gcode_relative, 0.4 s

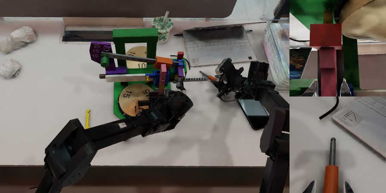R 586 -243 17, 49 65 -58, 81 -58 3, 30. L 455 -25 112, 85 12 -51, -14 99 0, 23. Camera 17 -5 862, 48 4 -88, 11 -99 1

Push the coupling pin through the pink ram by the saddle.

T1 G91 G1 X0.9 Y1.1 Z-0.2 A-0.2 B0.4 C0.7 S1.5
T2 G91 G1 X0.0 Y0.0 Z0.0 A0.0 B0.0 C0.0 S22.4
